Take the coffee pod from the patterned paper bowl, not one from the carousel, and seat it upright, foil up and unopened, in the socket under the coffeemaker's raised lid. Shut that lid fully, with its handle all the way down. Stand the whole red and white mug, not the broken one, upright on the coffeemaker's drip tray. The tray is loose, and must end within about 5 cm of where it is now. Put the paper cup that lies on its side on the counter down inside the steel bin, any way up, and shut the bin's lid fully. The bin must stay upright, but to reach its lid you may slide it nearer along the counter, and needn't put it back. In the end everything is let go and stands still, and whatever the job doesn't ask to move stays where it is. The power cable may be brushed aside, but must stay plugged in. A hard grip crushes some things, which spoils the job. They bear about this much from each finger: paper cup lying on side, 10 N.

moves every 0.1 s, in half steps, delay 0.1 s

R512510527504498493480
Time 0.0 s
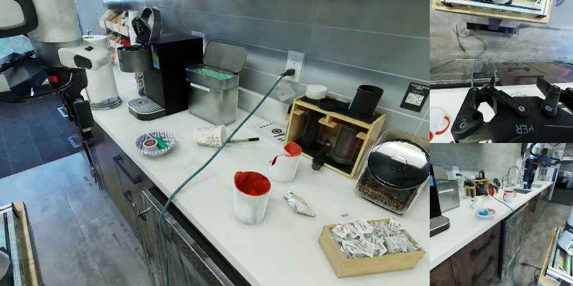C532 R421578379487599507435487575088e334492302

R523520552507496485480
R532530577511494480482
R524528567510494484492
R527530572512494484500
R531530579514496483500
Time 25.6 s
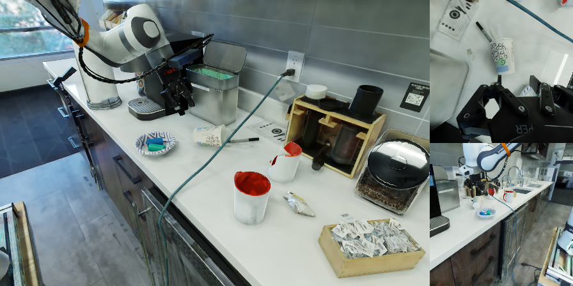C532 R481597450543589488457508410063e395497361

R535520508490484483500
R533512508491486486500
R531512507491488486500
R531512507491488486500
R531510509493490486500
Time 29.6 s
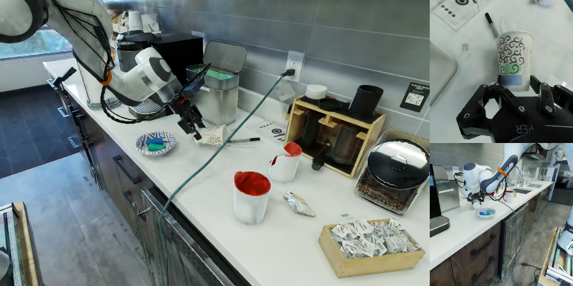C532 R493621450557581486476500403063e404509370

R500534500
R499534498
R494496501506502512500
R489460502510506519500
R480430506515508526500
R472402506517508533500
R459392507520508537500
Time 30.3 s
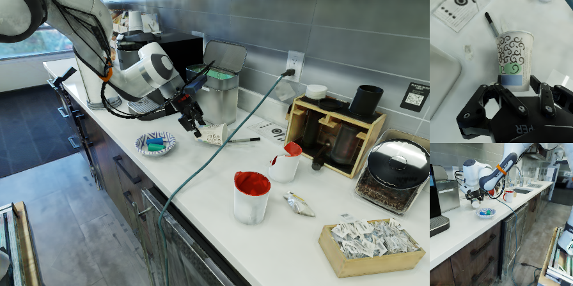C532 R492617452551585489472504404063e404508369

R449396507521508544500
R440410509520508546500
R436422512522506548500
R433436515522506548500
R432444519524506549500
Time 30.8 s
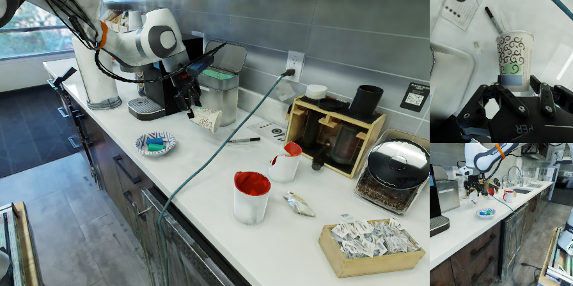C532 R486600456530596500462512408063e402502362

R430458521524506549500
R427466524526506547500
R422476525526506547500
R420482527526504547500
R418486528528504548500
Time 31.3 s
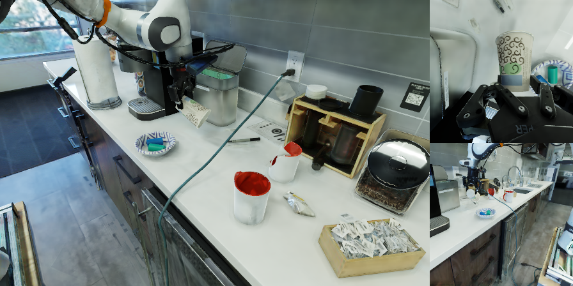C532 R476594461504599515450515415063e403501358

R417490530528504548500
R417494530528504548500
R417496530530504548500
R420498529530504548500
R424500528530504548500
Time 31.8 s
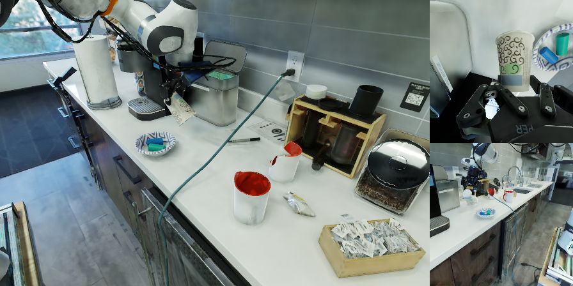C532 R464593467480593532439514422063e406501356

R429502525530506546500
R431504525532506546500
R435506524533506545500
R439506523533506543500
R455502516526502531500
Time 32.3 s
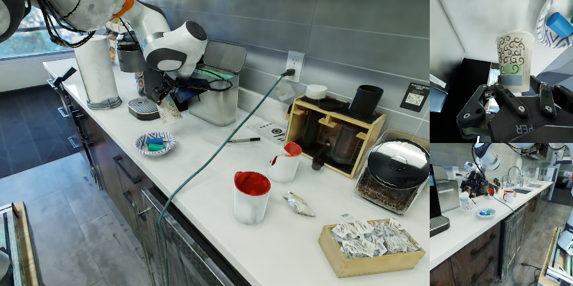C532 R454595472459578548430507429063e410503353

R460502515526504529500
R463500516525504526500
R463498516527504527500
R471496512521502517500
R473496510521500515500
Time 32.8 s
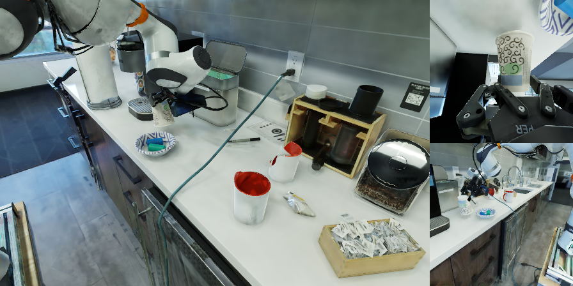C532 R449598474449564558425501433063e415507352

R473492510521502515500
R473492512521502517500
R473494512521502517500
R475494511521502517500
R478490507518500512500
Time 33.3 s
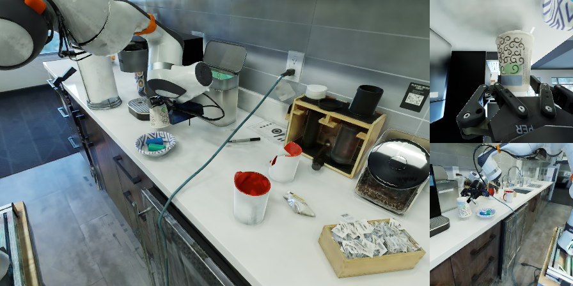C532 R447600476445554564423498436063e418509351

R482486506515500506500
R485482505514498503500
R485478503512498501500
R485480503512498501500
R485480503510498500500
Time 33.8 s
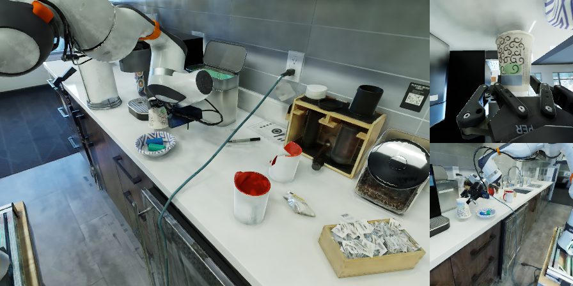C532 R446601477444550566423497437063e420511350

R488484499508498500500
R491490496
R493494494
R495496495
R497496495
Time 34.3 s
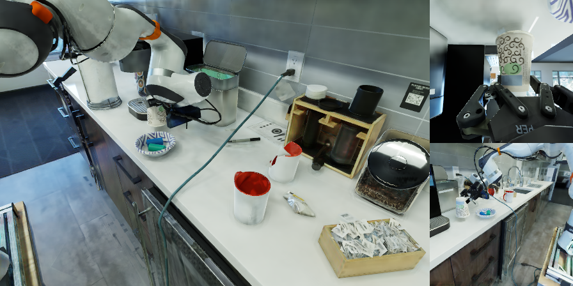C532 R444599477444547568423499436063e420511349

R499496498
R499496498
hold
hold
hold
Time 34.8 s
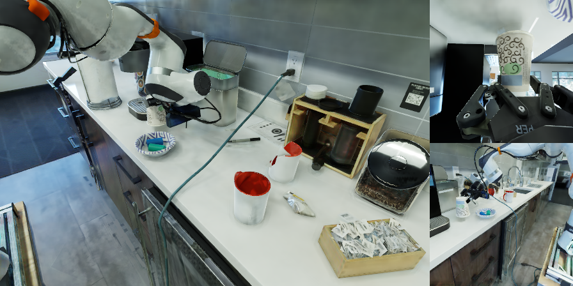C532 R444599477444548568423500436063e419510349

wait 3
R502520499501500502500
R504538499505500505500
R504550499507500506500
R503554503509500506500
R504548507509498504500
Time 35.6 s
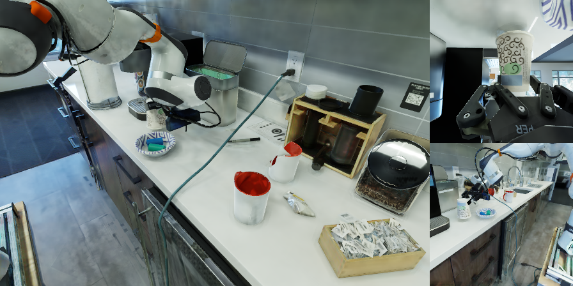C532 R444602475443547568423499436063e420511349

R504540511508498502500
R505526513506500499500
R507514516
R509508516
R510506517
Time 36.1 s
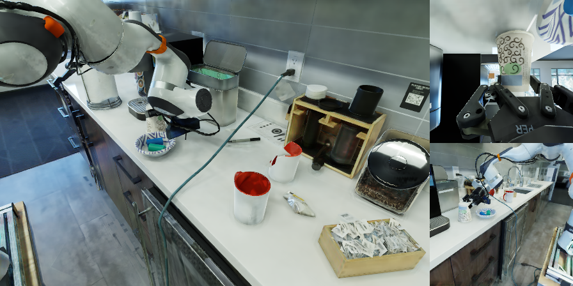C532 R443607474442544568423498436063e423514349

R510506517504500499517
R509508516504500499517
R512476509502500499515
R514442501502500500506
R522418493498506500463
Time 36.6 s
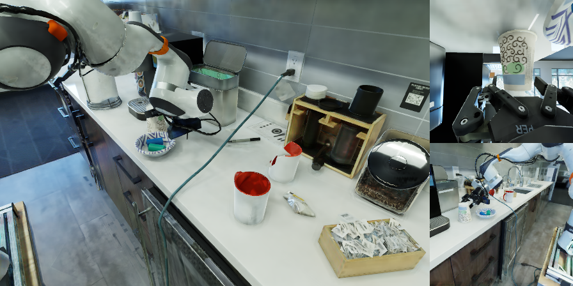C532 R445607476442543569423500436080e423514349

R526402484494512501464
R538404476487524503466
R545414473481534504475
R551428475476542505484
R553442475472548504493
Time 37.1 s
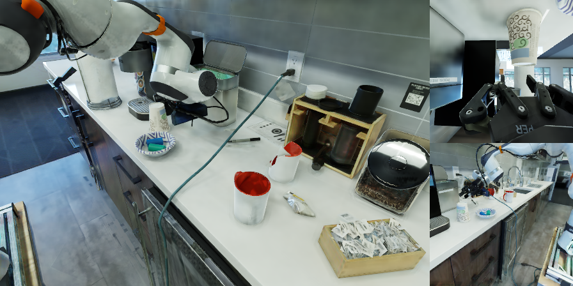C532 R455592477451544575416500446047e418509347

R553448475470550503500
R553452473470552503500
R555452474470554503500
R557452474470554503500
R557452476472554504500
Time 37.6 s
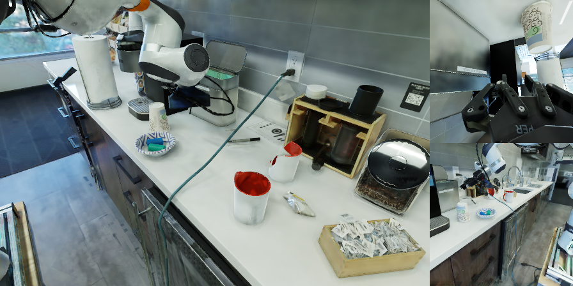C532 R468582476475553581404494474043e409500346

R559450477472554504500
R559450477472554504500
R561452475472554504500
R563450477472554504500
R566446480474554504500
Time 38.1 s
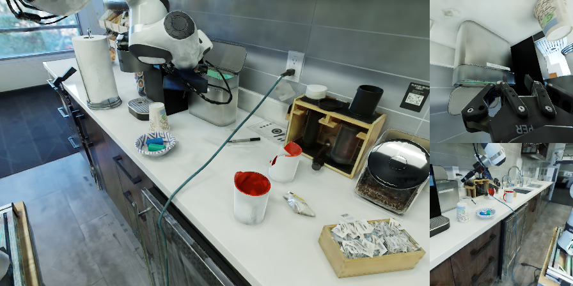C532 R481573475500564577401491508043e401496349

R571448488477554503500
R576450493479554503500
R581462504481552502500
R589474516481550502500
R573486521487540501500
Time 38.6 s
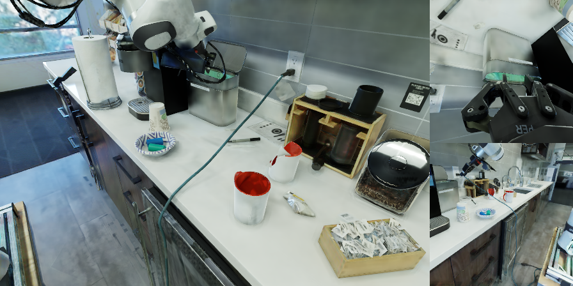C532 R494564474522574564408494539043e398496353

R576504534489536502500
R583516542489534504500
R588518545489532504500
R572514537491526502500
R566512534491522502500
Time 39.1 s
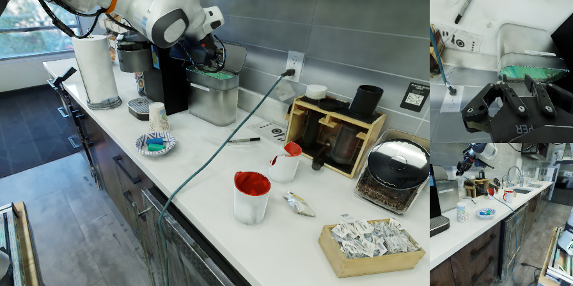C532 R506565480533578553418497557043e402502362

R561510528491520502500
R558506524491520502500
R553504520494520501500
R547504517494518501500
R540504511494516501500
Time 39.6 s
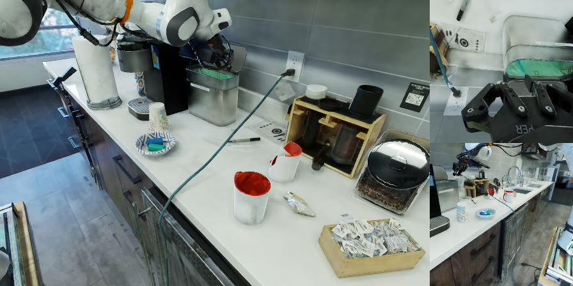C532 R514567485537580548423498564043e407511370

R537502509494514501500
R536502506494514501500
R534500504494514499500
R532502503494514499500
R529500500494512499500
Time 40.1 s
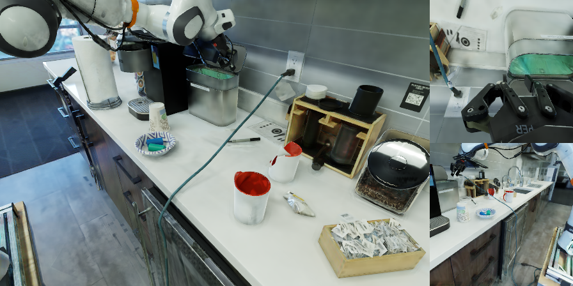C532 R518568489539581545425498567043e409516374

R524500495494510501500
R520498492496510501500
R517496488496510499500
R515496487496510499500
R513498487496510499500
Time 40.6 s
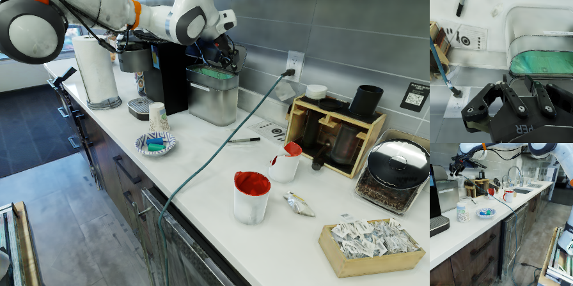C532 R520568490539581544426499568043e411519376

R511498488496508499500
R506500493
R503500497
hold
hold
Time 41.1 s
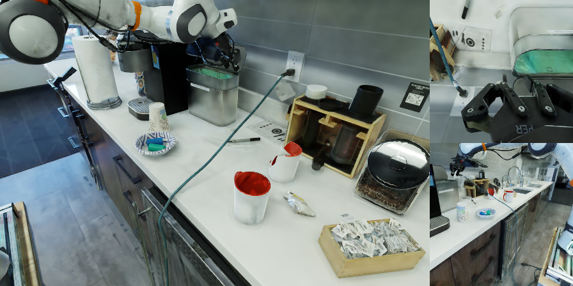C532 R521568488541581541429501571043e411520376

hold
hold
R505528505
R512554511
R517572514
R520576519
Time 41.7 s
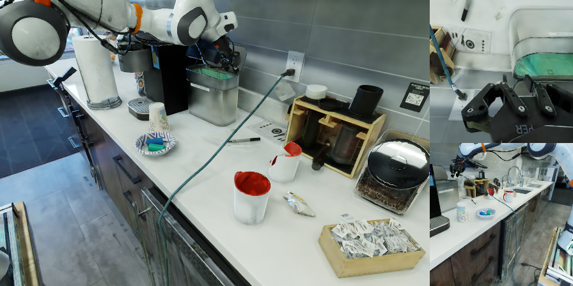C532 R521572488541582540429501571043e411521377

R520562519
R517548516
R514524511505498497500
R510506509
R507494506505498497460
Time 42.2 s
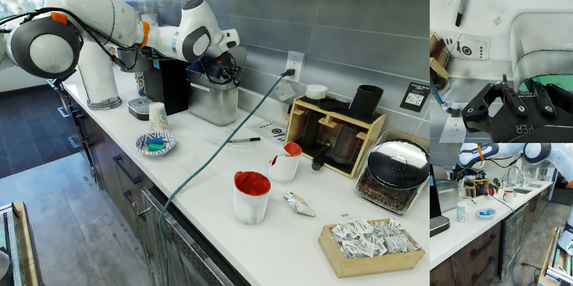C532 R523584490540583539429501571043e414527379

R507490506505498497460
R505492505505498497460
R505494503505498497468
R503498503502498499477
R502500500502498500486
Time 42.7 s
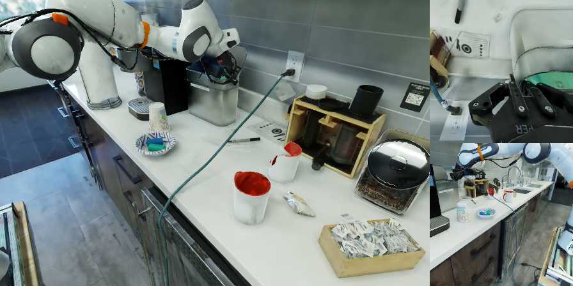C532 R524583491541582540429501571010e414528379

R485502478502498500495
R467502457
R447502436
R427502417
R411504404494498507495
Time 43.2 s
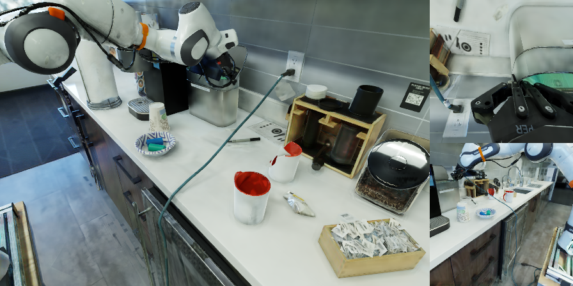C532 R523583489543579543429500571005e412523377

R400504399492498506495
R394502398492496506495
R392502397494496507495
R398502401494496507495
R403502404495496505495
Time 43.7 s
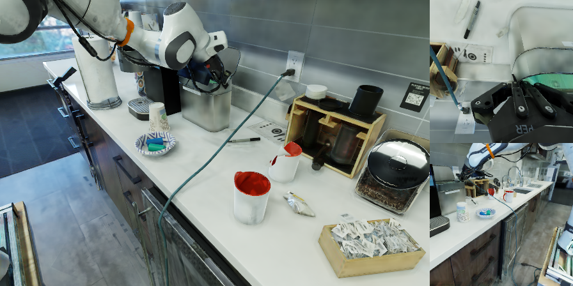C532 R513583477543580542430500571005e405509369

R409502413495496505495
R414502421497498505495
R430500439497498505495
R445500454497498505495
R458500468497498503531
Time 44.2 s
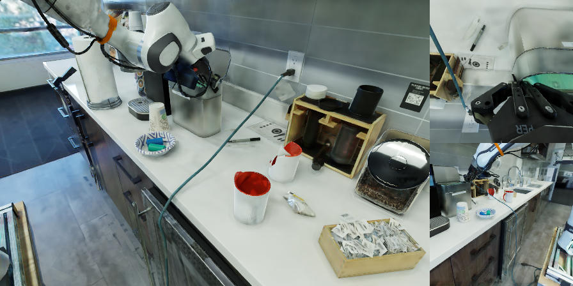C532 R504583467543580541430501571005e398500362

R467500476499498504531
R476468488499498504530
R482432498499498504522
R463422500494498507540
R441428499491498510540
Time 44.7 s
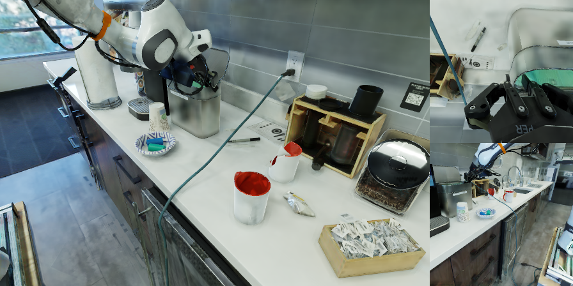C532 R502579466542581541429501571035e396497360

R415456495489498514533
R399482493486500515525
R393500486486502515516
R390510479484504515508
R389512472484504515500
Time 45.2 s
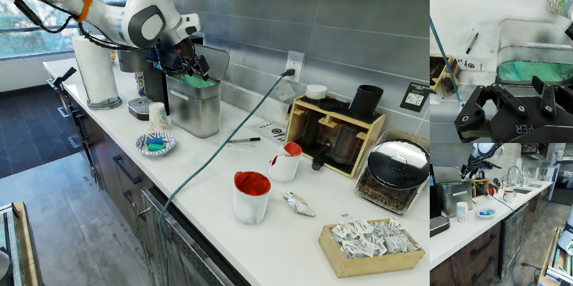C532 R488571467536585538427500569072e389493356

R390512471485504513500
R391514473485504513500
R392520477483504512500
R402522480483506512500
R408530489483506512500
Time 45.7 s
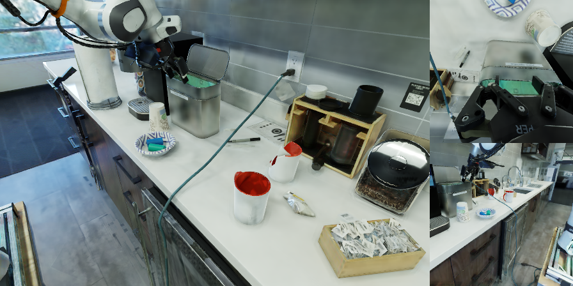C532 R470574467529590532427499568072e383489353

R412538498485506511500
R422540500485506511500
R428550510486506509500
R434556518486506509500
R443560524486504509500
